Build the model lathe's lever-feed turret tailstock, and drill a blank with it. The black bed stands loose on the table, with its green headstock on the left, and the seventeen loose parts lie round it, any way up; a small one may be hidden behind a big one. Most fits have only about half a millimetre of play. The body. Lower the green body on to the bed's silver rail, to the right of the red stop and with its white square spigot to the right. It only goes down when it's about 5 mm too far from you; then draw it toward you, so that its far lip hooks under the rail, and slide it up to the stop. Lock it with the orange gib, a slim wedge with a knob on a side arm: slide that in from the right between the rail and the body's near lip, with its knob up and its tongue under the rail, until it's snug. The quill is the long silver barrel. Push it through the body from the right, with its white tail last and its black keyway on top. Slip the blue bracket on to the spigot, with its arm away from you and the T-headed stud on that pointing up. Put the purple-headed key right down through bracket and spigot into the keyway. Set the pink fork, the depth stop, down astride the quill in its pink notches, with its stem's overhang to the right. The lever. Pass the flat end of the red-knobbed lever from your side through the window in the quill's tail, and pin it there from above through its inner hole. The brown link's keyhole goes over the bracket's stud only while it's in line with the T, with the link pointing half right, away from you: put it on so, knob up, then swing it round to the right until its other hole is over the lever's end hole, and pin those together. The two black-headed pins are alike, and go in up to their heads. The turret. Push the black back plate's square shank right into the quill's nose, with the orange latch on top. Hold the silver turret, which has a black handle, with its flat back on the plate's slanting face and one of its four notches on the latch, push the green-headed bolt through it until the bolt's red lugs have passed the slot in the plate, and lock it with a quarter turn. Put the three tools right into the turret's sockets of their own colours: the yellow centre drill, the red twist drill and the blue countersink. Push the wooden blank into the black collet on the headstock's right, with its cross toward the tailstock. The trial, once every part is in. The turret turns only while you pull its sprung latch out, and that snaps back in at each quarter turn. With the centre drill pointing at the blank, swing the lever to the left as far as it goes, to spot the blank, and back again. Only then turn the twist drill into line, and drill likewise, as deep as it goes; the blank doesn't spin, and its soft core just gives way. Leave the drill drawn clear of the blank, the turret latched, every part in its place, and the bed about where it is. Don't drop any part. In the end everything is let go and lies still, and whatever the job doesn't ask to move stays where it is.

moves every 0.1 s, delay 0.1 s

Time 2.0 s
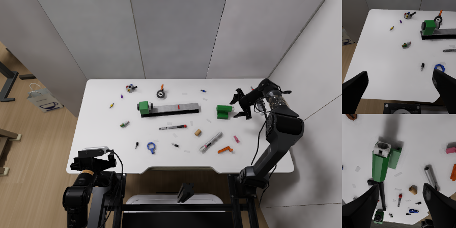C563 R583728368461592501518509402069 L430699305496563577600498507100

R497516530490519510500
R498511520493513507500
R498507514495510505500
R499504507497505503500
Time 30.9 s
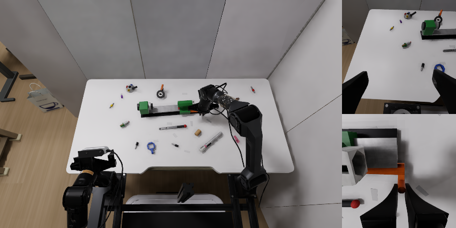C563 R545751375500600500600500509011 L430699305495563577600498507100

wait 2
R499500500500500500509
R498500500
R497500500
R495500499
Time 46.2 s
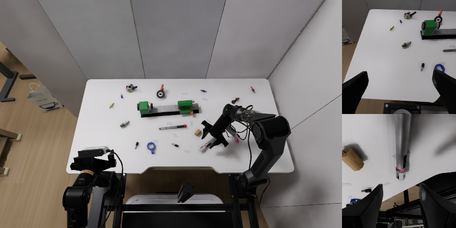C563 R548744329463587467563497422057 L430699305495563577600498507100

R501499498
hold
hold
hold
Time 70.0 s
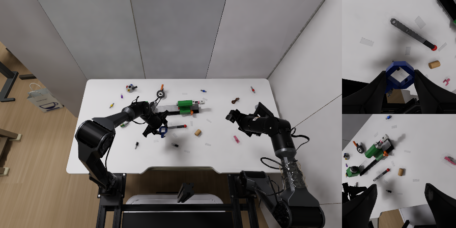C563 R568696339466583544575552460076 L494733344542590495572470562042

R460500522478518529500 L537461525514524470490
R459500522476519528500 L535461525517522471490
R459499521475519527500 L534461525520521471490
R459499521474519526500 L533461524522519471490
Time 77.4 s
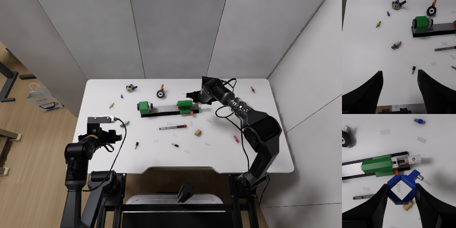C563 R540719378493595530600507498042 L435696325504579561600495500053

R522506513508470467490 L487501500504496505500
R522506514507470466490 L493501502503498504500
R522508512505471465490 L497501503
R522509512504471465490 L496501504
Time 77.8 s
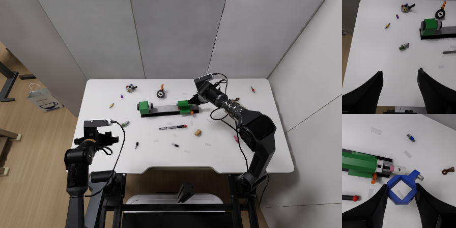C563 R544720382511591539594477527042 L431696323498577563600499505053

R522510511502472464490 L496501504
R521509511501472464490 L497501504
R521510512500472464490 L498501503
R520510512500472464490 L499500502
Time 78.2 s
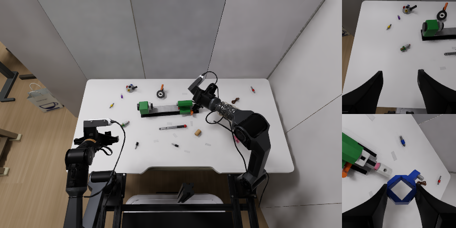C563 R550725386531581550561443555042 L431696324497577564600500506053

R520512512499472464490
R518513512498472464490
R514520511498476469490
R511526510498480475490
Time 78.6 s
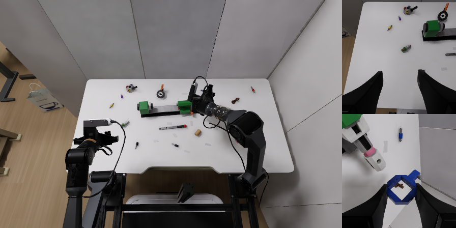C563 R557730389543568560517429569042 L430696324496576565600501506053

R504529507499488485490
R499529504500494493490
R495519502501498498490
R491510500
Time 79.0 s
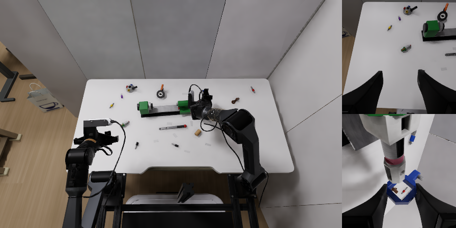C563 R558740391545562564496430571042 L430696324496576565600500506053

R493502501
R496498502
R500496503
R501496502
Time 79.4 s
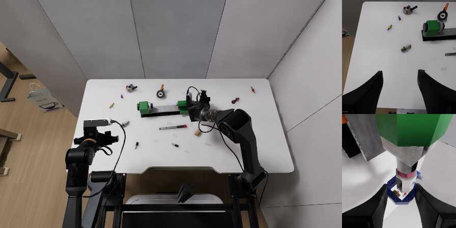C563 R556742390544563564495430572042 L430696324496576564600500506053

R501496502
R501497502
R501497502
R501497502
R501497502
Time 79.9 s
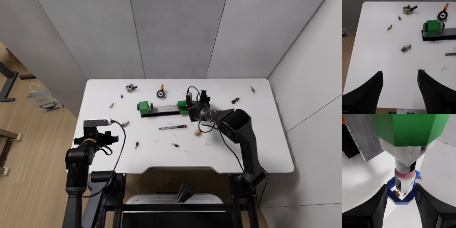C563 R556742390544562564495430571042 L430696324496576564600500506053

hold
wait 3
R498500499500499501490
R495500498500499503490
R494500498499499503490
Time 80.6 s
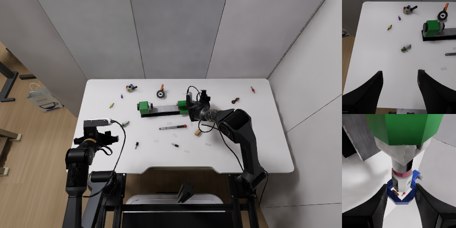C563 R556741391545561565495429570042 L430696324496576564600500506053

R493500498499498503490
R495500498499499503490
R496500498
R497500498
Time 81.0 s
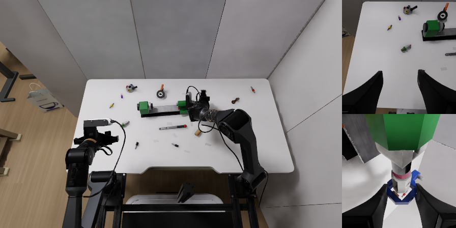C563 R555741391543562565495429570042 L430696324496576564600500506053

R497500498
R497500498
R498501498
R499501499
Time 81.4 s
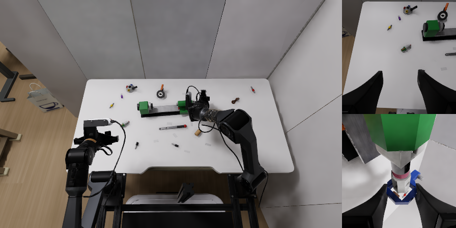C563 R554741391543563565496429571042 L430696324496576564600500506053

hold
hold
hold
hold
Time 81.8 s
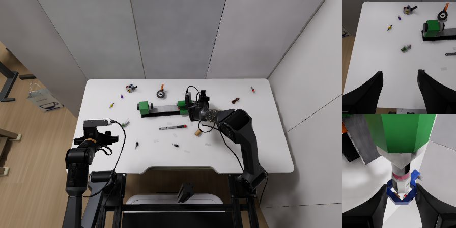C563 R554741390542563565496430571042 L430696324496576564600500506053

R498500499
R495500499
R491500499
R488499500
R485499501
R483500500
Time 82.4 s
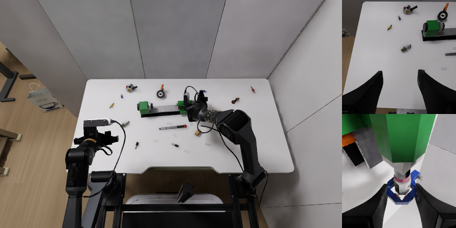C563 R550741390541564565497430571042 L430696324496576564600500506053

R482501500
R482501499
R484500500
R486500500
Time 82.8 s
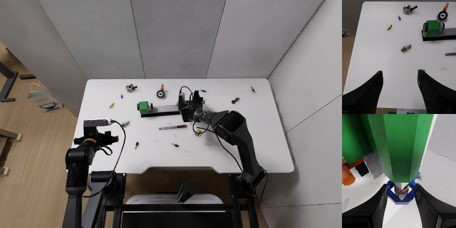C563 R544741389541564565496430571042 L430696324496576564600500506053

R489501500
R492501500
R495501500
R497501501
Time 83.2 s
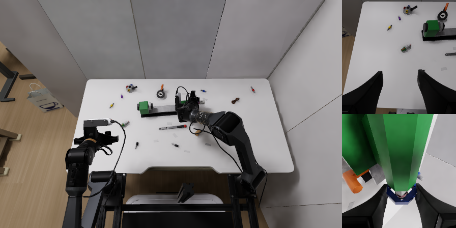C563 R540741389541564565496430571042 L430696324496576564600500506053

hold
hold
hold
hold
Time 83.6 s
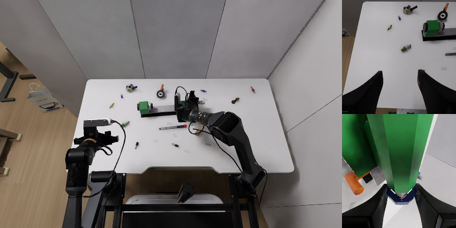C563 R539741389541564565496430571042 L430696324496576564600500506053

hold
hold
hold
hold
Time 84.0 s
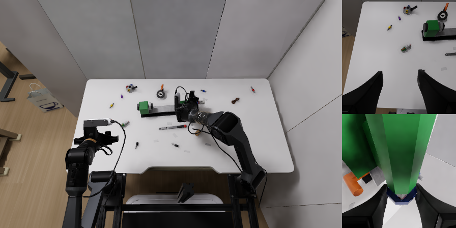C563 R539741389542563565496430571042 L430696324496576564600500506053

hold
R499500499
R498499499
R497500499
R496500500
R495500500
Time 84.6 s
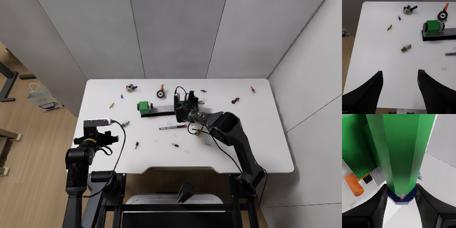C563 R539741389542563565496429571042 L430696324496576564600500506053

R494500499
R493500499
R492500499
R494500500
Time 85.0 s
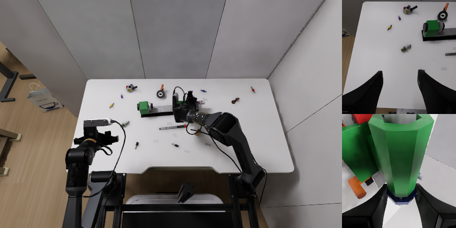C563 R536741389542563565496429571042 L430696324496576564600500506053

R495500500
R496500500
R496500500
R496500500
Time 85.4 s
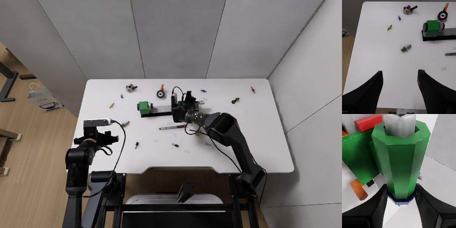C563 R535741389543563565496430571042 L430696324496576564600500506053

R497500500
R497500500
R496500500
R496500500
R497500500
R497500500
R497500500
R497500500
R497500500
R497500500
R497500500
R498500500
R498500500
R498500500
R500500500
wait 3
R500500500500500500514
R500500500500500500508
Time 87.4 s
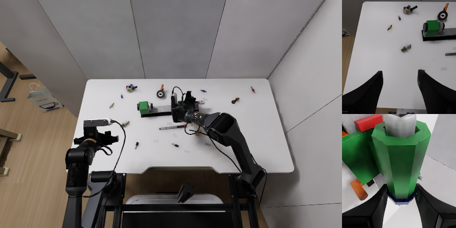C563 R535741389543563565496430571042 L430696324496576564600500506053

R500500500500500500505
R507499501
R510498502500503498500
R510498502500503498500
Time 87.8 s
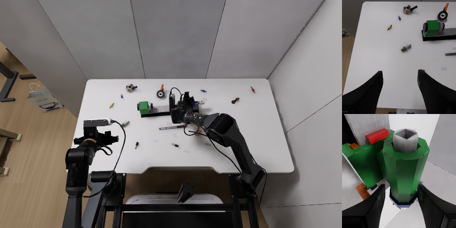C563 R532741388540564566495430571050 L430696324496576564600500506053

R508498501
R506499501
R504500501
hold
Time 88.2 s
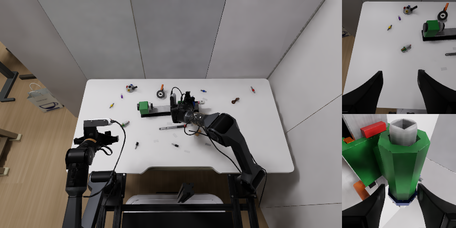C563 R534741388542563565496430571050 L430696324496576564600500506053

hold
hold
hold
R496495494 L499504506495500499491
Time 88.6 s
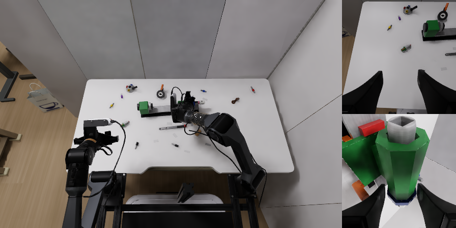C563 R534741389542563565496430571050 L430696324496576564600500506053

R492489488 L499508513490499499491
R488479478500501501500 L500515525483499499493
R483471469499501502500 L501521535478497498500
R503469457494506508500 L500528549475496498500
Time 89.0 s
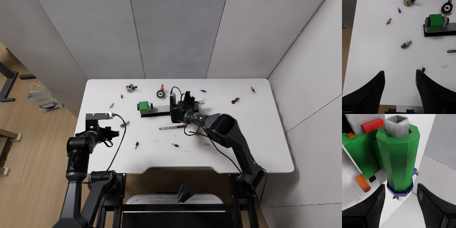C563 R533736385543563564497430571050 L430699330497585553600500507048

R526470450490511513500 L499533558474495499500
R542473447488516519500 L499536564478495499500
R549474448488519522500 L499537565482494499500
R550476449490521525500 L499536565487494499500
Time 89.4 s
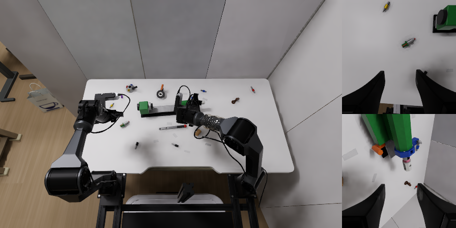C563 R541724370540575553517437576050 L429711349497597524599501511048

R547476449492521527500 L499535566491494499500
R545477451495522529500 L499536566494494500500
R543477452497523530500 L499536565497494500500
R540479455501523531500 L499535566499494500500
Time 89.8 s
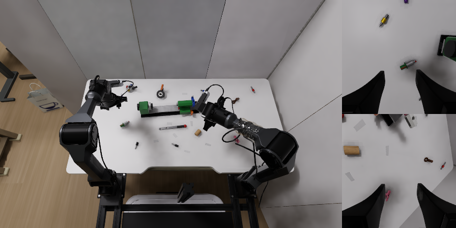C563 R559714353528589536555454570050 L429724372496599512598502518048

R537480458505524531500 L499534566501494499500
R534481462509525529500 L499530559503495499500
R532481466511525527500 L499527551503495500500
R529482469514526525500 L499520540504496500500
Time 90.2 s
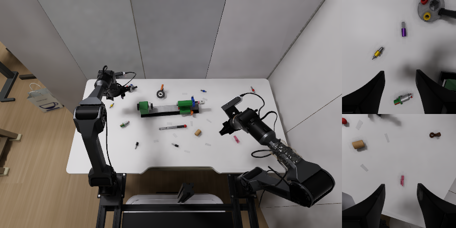C563 R574706339508593536585475546050 L428737394496599512597501523048

R528483472517526523500 L499515533504497500500
R523486477517524519500 L499509522503498500500
R519487482517521515500 L500505516502498500500
R514489488514517510500 L500501509
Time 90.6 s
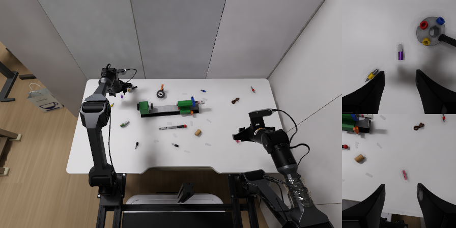C563 R584699328499586552599493514050 L427743404495599515596500526048

R510492492512514507500 L500498504
R507495496509510505500 L500498500
R505497498507508504500 L500497499
R502498501505504503500 L500497498
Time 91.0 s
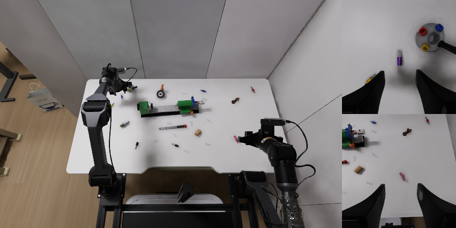C563 R588697324502579561600500497050 L427744406495599516596500527048

R500499503503501501500 L500498498
R499500504 L500498498
R499500504 L500498499
R499500504 L500498499
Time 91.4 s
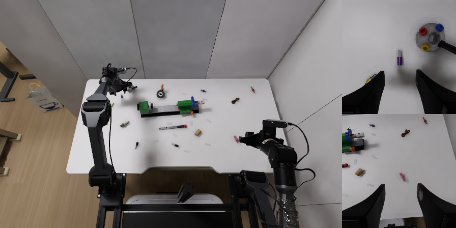C563 R589696324502578562600502495050 L427744406495599516596500527048

R500500504 L500498499
R500500504 L500498500
R500500502
hold
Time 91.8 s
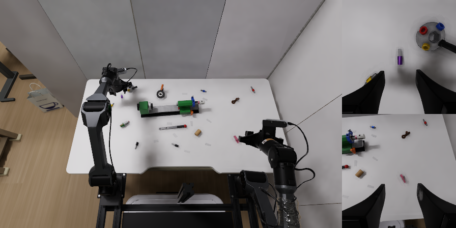C563 R589696325502577564600502495050 L427744406495599515596500528047

hold
hold
hold
hold
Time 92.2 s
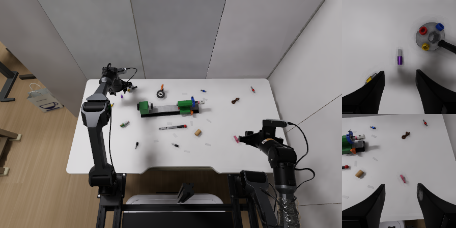C563 R589696325502577564600502495050 L427744406495599516596500528047

hold
hold
L500504500500500499478
L500508500501500499478
L499515501501499499488
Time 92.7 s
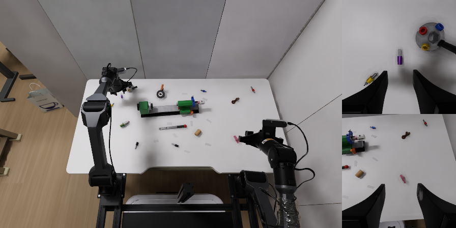C563 R589696325502577564600502495050 L427744405495599516596500527034

L499520503
L498523505
L498528504
L498528503
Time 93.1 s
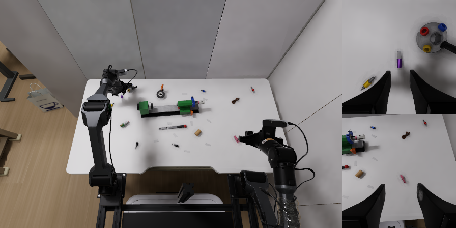C563 R589696325502577564600502495050 L427748406495598517596500528028

L497525503
L497519502
L497515502
L497511502
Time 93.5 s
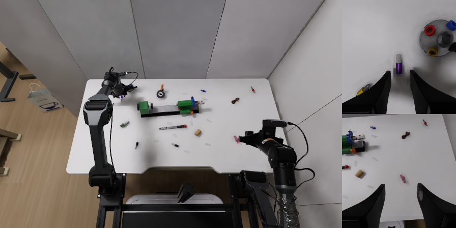C563 R589696325502577564600502495050 L427753407495598517596500527028

L497509501
L497508501
L497508501
L497508501
L497507501
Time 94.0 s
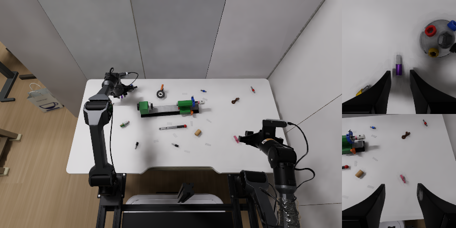C563 R589696325502577564600502495050 L427754407495598517596500527028

L498506501
L499503501
hold
hold
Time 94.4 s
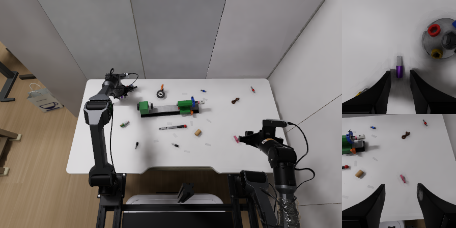C563 R589696325502577564600502495050 L427756407495599516596500528028

hold
hold
L501499500500500499471
L501500500500500499471
L500500500500500500485
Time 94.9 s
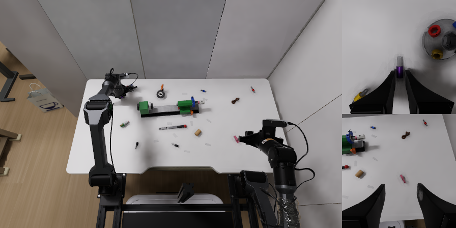C563 R589696325502577564600502495050 L427756407496599516596499528012

L500499500500500500492
L500500500500500500492
L500499500500500500492
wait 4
L500491500
L500482500
L503468499499502501492
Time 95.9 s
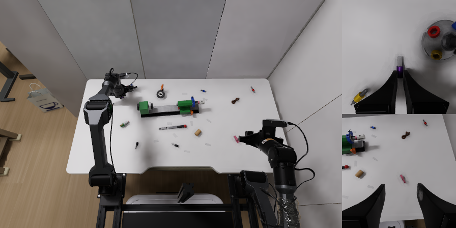C563 R589696325502577564600502495050 L427756407496599516596499528009

L505455498500505502492
L517458495500516508492
L530468492499527514492
L541479490498535518492
